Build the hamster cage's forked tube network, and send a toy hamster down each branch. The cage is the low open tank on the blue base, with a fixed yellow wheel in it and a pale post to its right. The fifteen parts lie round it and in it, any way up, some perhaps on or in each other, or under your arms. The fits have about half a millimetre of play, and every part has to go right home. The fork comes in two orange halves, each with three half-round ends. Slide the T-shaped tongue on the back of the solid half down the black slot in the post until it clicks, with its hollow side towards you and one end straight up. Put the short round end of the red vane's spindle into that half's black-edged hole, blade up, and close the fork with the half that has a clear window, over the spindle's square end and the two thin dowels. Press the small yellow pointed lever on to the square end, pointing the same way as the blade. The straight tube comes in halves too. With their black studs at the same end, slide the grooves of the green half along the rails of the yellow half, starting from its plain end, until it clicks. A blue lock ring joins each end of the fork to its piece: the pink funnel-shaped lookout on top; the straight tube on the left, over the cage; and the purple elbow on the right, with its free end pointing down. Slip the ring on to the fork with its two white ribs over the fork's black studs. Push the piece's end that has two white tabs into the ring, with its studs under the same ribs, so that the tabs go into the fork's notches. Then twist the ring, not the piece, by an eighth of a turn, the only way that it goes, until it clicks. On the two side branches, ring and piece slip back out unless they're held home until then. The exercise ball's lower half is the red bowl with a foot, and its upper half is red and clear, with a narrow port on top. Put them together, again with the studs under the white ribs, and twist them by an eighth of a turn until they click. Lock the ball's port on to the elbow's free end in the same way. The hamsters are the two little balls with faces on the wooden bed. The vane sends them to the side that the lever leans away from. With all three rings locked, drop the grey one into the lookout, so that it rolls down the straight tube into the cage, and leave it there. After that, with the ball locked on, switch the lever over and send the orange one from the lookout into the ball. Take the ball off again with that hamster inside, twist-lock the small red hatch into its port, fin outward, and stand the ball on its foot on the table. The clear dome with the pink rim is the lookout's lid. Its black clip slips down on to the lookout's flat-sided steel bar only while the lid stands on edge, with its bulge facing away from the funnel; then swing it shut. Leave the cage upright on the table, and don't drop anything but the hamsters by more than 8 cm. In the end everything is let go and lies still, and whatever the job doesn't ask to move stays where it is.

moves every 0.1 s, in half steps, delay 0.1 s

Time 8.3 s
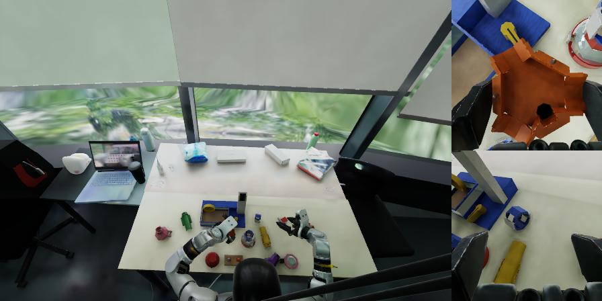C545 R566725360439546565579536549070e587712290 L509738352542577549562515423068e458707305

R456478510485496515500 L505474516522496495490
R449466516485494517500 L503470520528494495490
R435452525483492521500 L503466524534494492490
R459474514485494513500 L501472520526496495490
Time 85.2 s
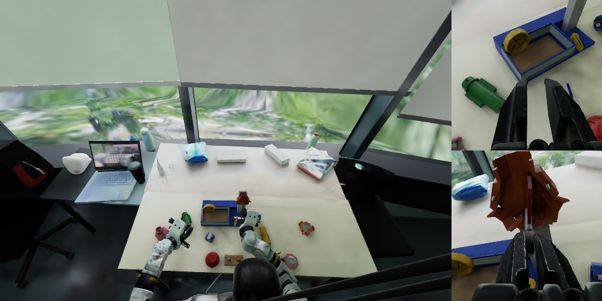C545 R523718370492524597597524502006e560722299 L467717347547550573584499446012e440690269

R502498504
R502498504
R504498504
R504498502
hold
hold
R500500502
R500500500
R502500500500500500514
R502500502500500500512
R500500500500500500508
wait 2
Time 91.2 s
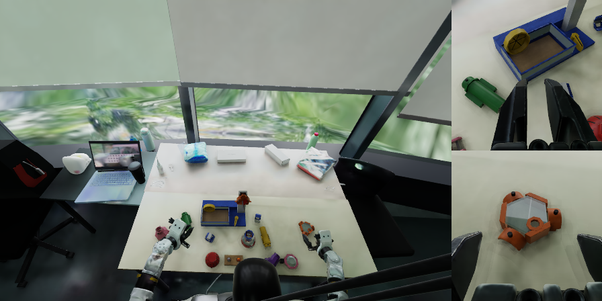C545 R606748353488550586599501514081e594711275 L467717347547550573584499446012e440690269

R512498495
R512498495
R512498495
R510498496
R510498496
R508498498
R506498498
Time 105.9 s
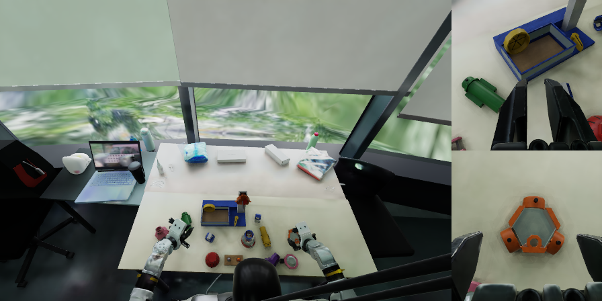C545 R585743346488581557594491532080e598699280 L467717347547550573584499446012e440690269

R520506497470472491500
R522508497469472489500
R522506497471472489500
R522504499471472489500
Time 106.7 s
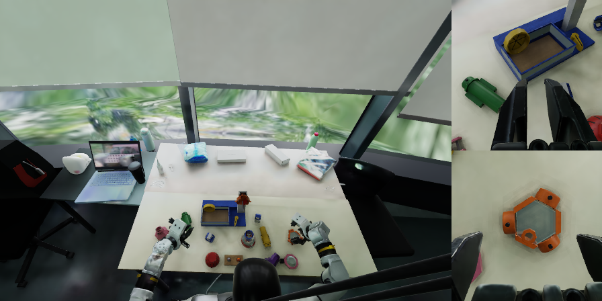C545 R587742347479595521574501567080e593691295 L467717347547550573584499446012e440690269

R510500500
R504496506
R504494508
R504494508
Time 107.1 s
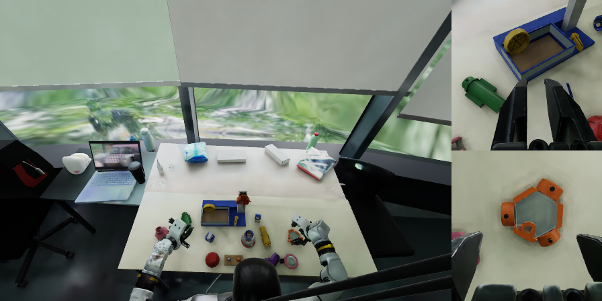C545 R588743346480596517572503569080e592691296 L467717347547550573584499446012e440690269

R504492508
R504492508
R504492508
R504492508
R504492508
R506492508
R506492508
R504496504
R502496504
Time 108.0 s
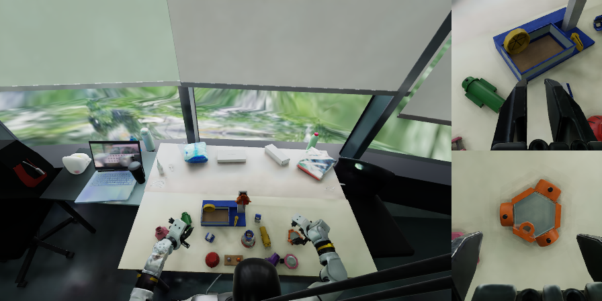C545 R589743346480596517573502569080e592691296 L467717347547550573584499446012e440690269

R502496504
R504496504
R504496504
R504496504
R504496504
R504496504
R502496504
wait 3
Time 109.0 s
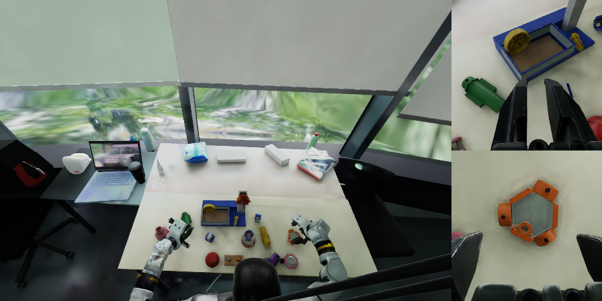C545 R589742347481596518573502569080e592691296 L467717347547550573584499446012e440690269

hold
R496518504502500500500
R494534504
R494538506502500498500
R494526506
R496522506
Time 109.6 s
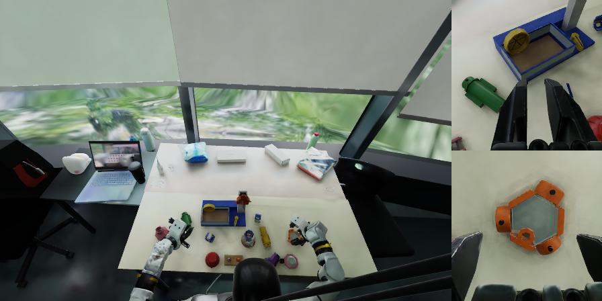C545 R588747347482597518573501569080e591694297 L467717347547550573584499446012e440690269

R498520504
R498520504
R498518504
R498518504
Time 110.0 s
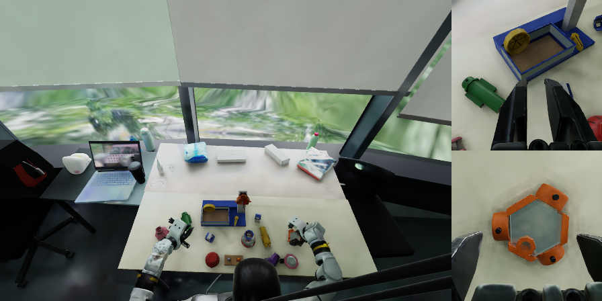C545 R587751348482597518573501569080e590695298 L467717347547550573584499446012e440690269

R498516504
R500514502
R500508502502500500460
R502504500502500500460
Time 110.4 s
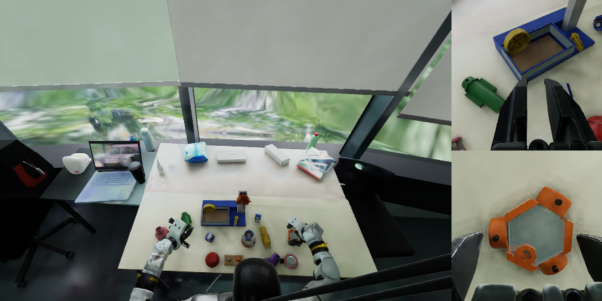C545 R587753348482597518573501569074e589697299 L467717347547550573584499446012e440690269

R500502500502500500460
R500502500500500500460
R500502500500500500460
hold
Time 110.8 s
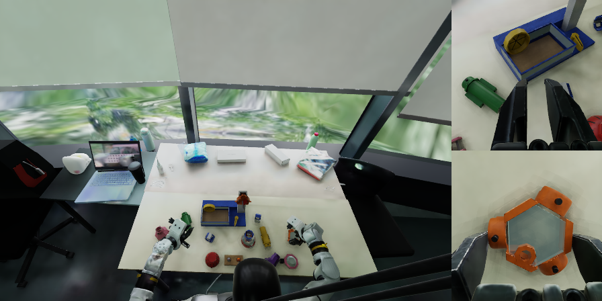C545 R587753349482596519573500569068e589697298 L467717347547550573584499446012e440690269

hold
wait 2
R500466498
R498432498
R474426501516502501490
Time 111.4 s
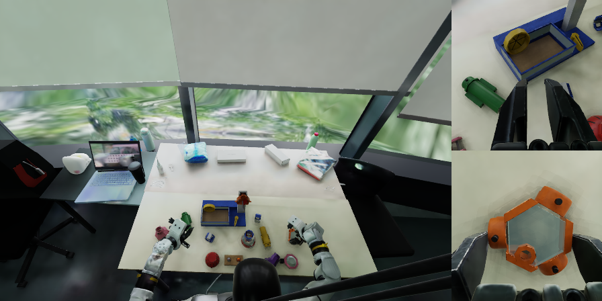C545 R587750349482596520573499568068e590696298 L467717347547550573584499446012e440690269

R450446502530504505490
R430458505540502508490
R423456514547502510490
R427456516548502508490
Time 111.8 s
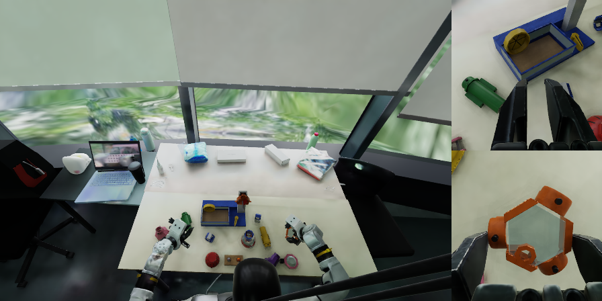C545 R580743348483592535574489566068e594694292 L467717347547550573584499446012e440690269

R429452515548504508490
R431452515548504508490
R428454511549502510490
R432456511548502508490
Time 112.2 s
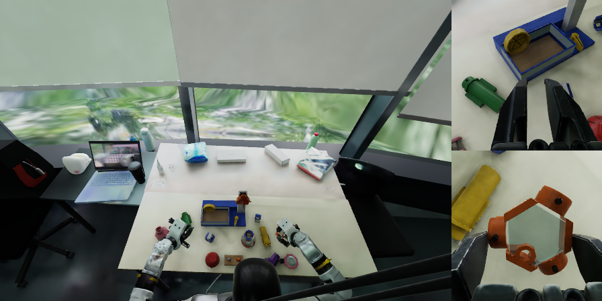C545 R569738350481579559577475559068e595701287 L467717347547550573584499446012e440690269

R432454511548504508490
R434456509548504506490
R436460507546504506490
R438460505546504504490
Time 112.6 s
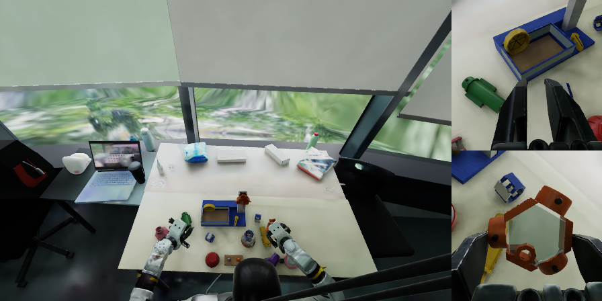C545 R557732352480559578580463548068e592710285 L467717347547550573584499446012e440690269

R438462505548504504490
R436466503546504504490
R434466503546504504490
R434466501544502504490
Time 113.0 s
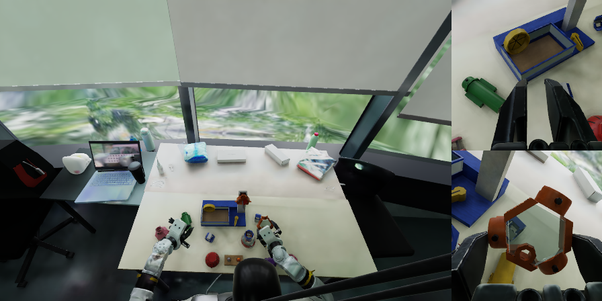C545 R546726354482534592582454534068e586718285 L467717347547550573584499446012e440690269

R434466499544502504490
R434468499544502504490
R434470499544502504490
R436470497542502504490
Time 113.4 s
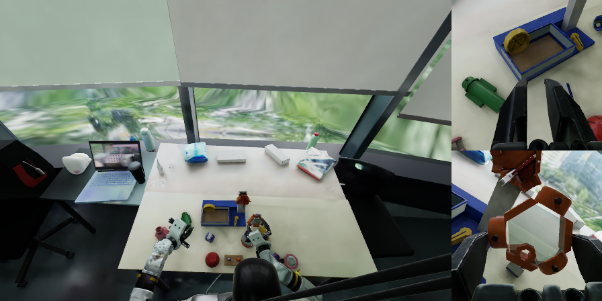C545 R535721355484509598584450518068e579723287 L467717347547550573584499446012e440690269

R440472497538500504490
R452476494530500505490
R460482500524498505490
R468484506520498503490
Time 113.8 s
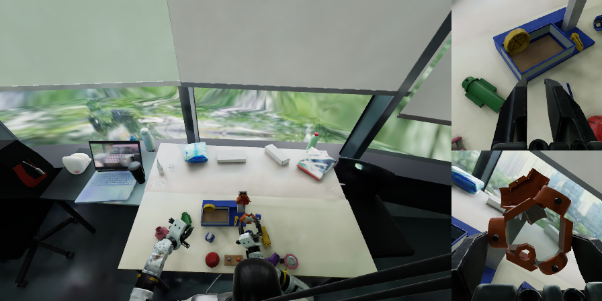C545 R527717356486488598585448506068e572725289 L467717347547550573584499446012e440690269

R472486507516498503490
R476488505512498503490
R482490501508498504490
R488492503504498504490
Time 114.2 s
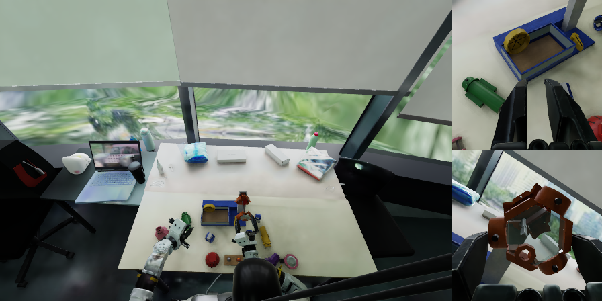C545 R523716359487480597586448501068e569726291 L467717347547550573584499446012e440690269

R490494504
R490492508
R490492510
R492494506
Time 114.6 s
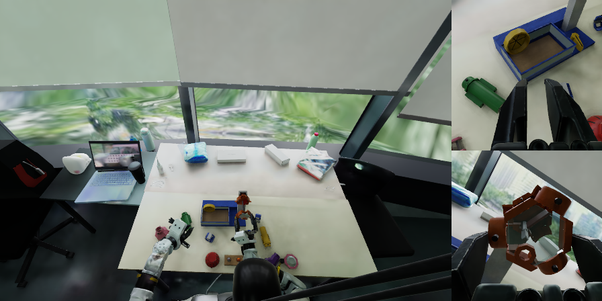C545 R523716360488479597585448500068e568725292 L467717347547550573584499446012e440690269

R492496500
R492496496500496504490
R492494496
R492494496500496504490
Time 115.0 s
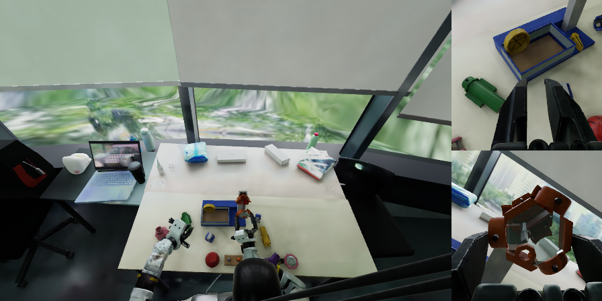C545 R523716361487479597585448499068e568725293 L467717347547550573584499446012e440690269

R492494496
R492494496
R492494496
R492494496
R492494494
R494494494
R494496496
R496498498
R496498498
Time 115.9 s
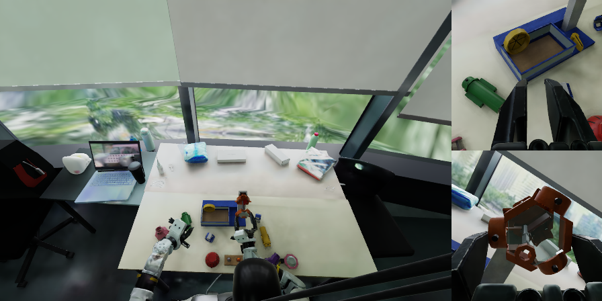C545 R522715361487478597586449500068e568725293 L467717347547550573584499446012e440690269

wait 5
R500498504
R500500510500498502490
R503500516
R505502518500496502490
R505502512
R504502506
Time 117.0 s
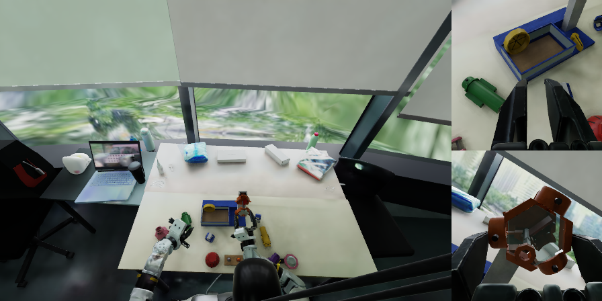C545 R522714363485478596587450502068e567725294 L467717347547550573584499446012e440690269

R504502504
R504502502
R504502502
R504500502
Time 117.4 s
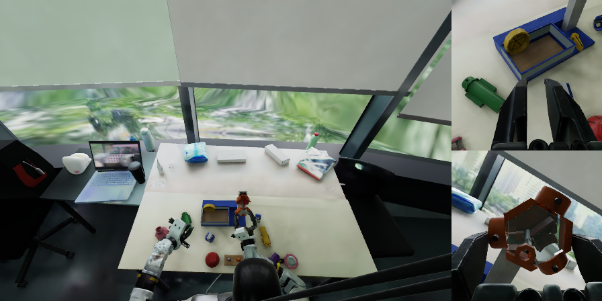C545 R522714364484478596587451503068e568725294 L467717347547550573584499446012e440689269

R504500502
R504502502
R504500502
R504500502
R504500502
R504500502
R504500502
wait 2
R504502498 L525492513502512498487
R502502494 L551482524504526496487
R506502492 L563480529504534494500
R506506494 L559488527500534492500
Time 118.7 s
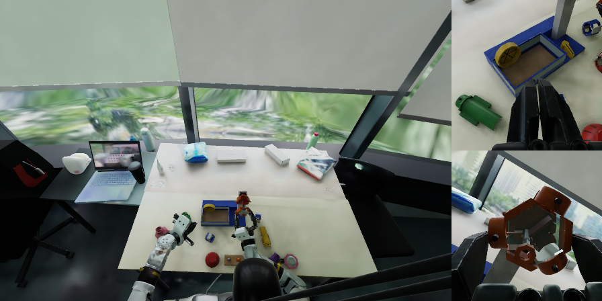C545 R522714363484478596587451503068e568724294 L473713350555547569578502437000e440688274

R504506496 L559498523498534490500
R500504496 L557508521494534492500
R500504498 L557518519492536498500
R500504498 L555508523494536500500
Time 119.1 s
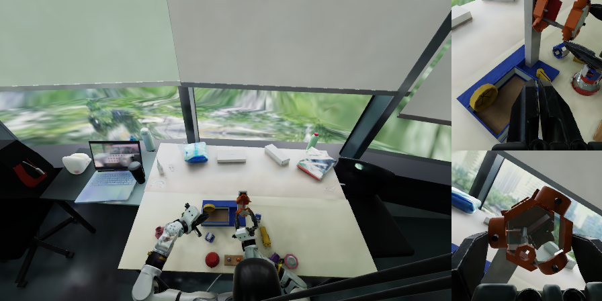C545 R523715363484478596587451503068e568725293 L487707356574539555560500420000e442690286

R500504498 L551504524496532500500
R500504498 L543502522498526500500
R500504498 L535500518500522500500
R500504498 L519500511500514502500
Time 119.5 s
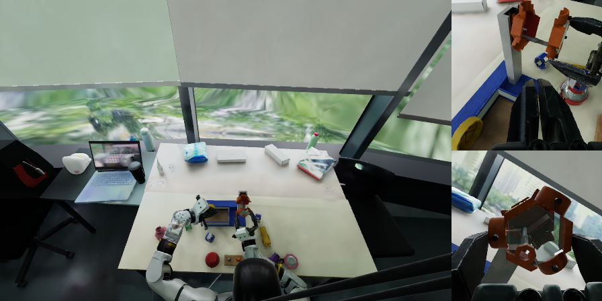C545 R523715363484478596587451503068e569725293 L497707360584537540543499410000e448694298

R500504498 L516496509502512500500
L518492509502512500500
L523488511504514498500
L518490509504510500500
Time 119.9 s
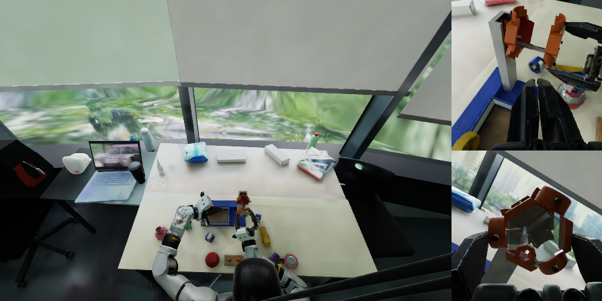C545 R523715363484478596587451503068e569725293 L500706362587537533536498407000e451695303

L516492507504510500500
L518490505504510500500
L518488507504510500500
L518488507502510500500
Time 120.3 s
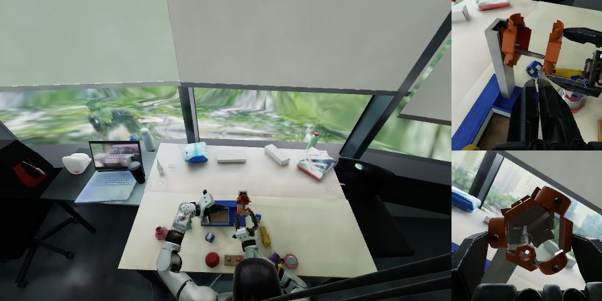C545 R523715363484478596587451503068e569725293 L503706363589536529531499405000e454695306

L512490503502506500500
L506494502
L504494500
L504494500
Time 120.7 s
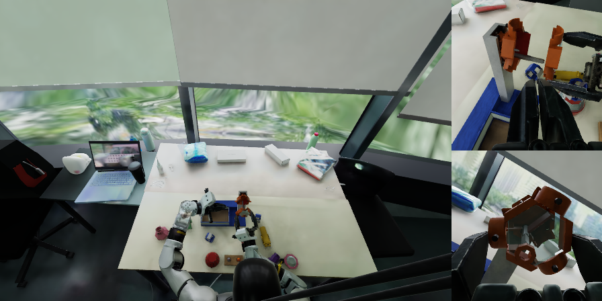C545 R523715363484478596587451503068e569725293 L504705364590536527529499404000e455695307

L506494498
L506494498
L506494498
L506492498
L506492500
L504494500
L504492500
L506492500
L506492498
L506492498
L506492500
L506492500
L506492500
L506492500
L506492500
L506492500
L506492500
L506492500
L504494498
L504496498
L502498498
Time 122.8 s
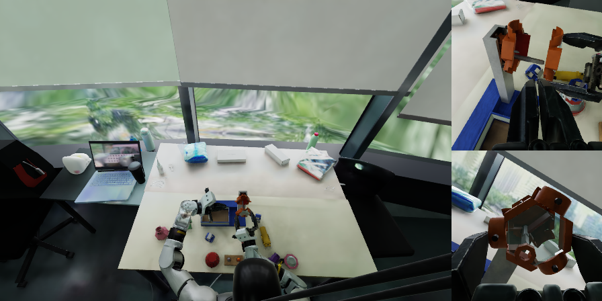C545 R523715363484478596587451503068e568725293 L504705364590536526529499404000e455694308

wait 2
R500500502
R500500506
R500500508500502500490
R498498510
R498496510
R498494510
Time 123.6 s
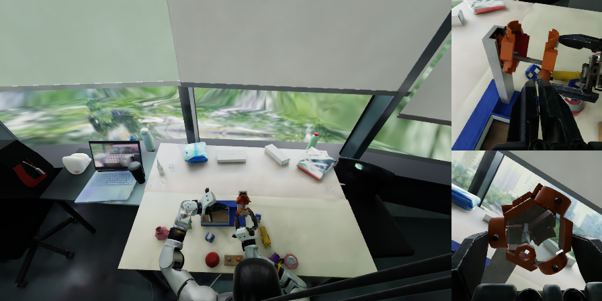C545 R523716364485479597586450502068e568725293 L504705364590536526528500404000e455694308

R500494510502502500490
R498494510
R499494514
R499494516
